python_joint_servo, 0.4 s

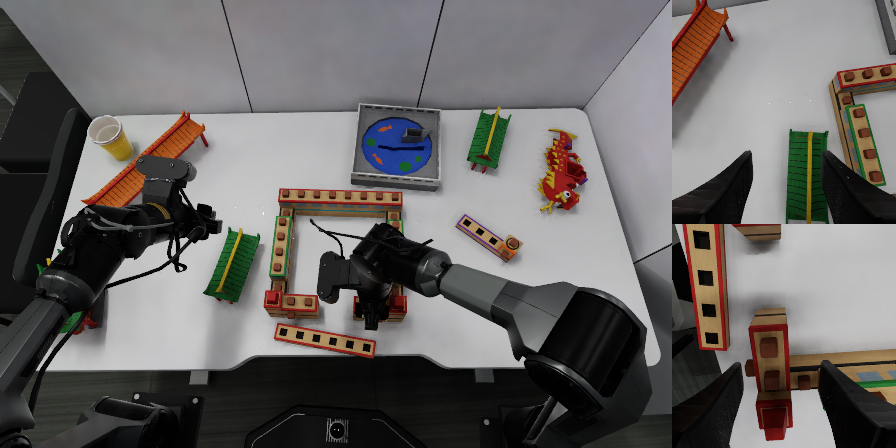R joints 53 105 -67 -2 57 -34, 214 -51 94, 0 0 -100, 100 -8 0, 56. L joints -11 73 -49 0 37 1, 321 248 202, 52 -9 -85, -18 -98 0, 51. Camera 2 -5 852, 42 2 -91, 1 -100 -2
right.servo_j([0.917, 1.839, -1.161, -0.037, 0.990, -0.585])
right.gripper.move(0.056)
left.servo_j([-0.193, 1.278, -0.861, -0.005, 0.640, 0.011])
left.gripper.move(0.051)

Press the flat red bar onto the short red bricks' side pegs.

right.servo_j([0.935, 1.828, -1.174, -0.018, 0.997, -0.618])
left.gripper.move(0.052)
